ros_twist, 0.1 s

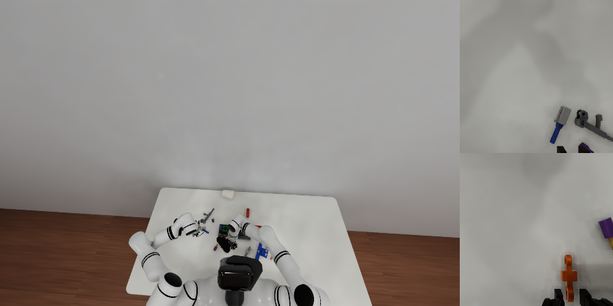R 290 32 26, -7 7 -99, 74 67 0, 24. L 333 233 174, 21 -4 -98, 98 -4 21, 21. Camera -51 22 1338, 66 3 -75, 4 -100 0

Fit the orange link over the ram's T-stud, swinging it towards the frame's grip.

right_twist: {linear: {x: 0.005, y: 0.003, z: -0.015}, angular: {x: 0.00, y: 0.04, z: 0.02}}
right_gripper: {position: 0.020}
left_twist: {linear: {x: 0.000, y: 0.000, z: 0.000}, angular: {x: 0.00, y: 0.00, z: 0.00}}
left_gripper: {position: 0.020}
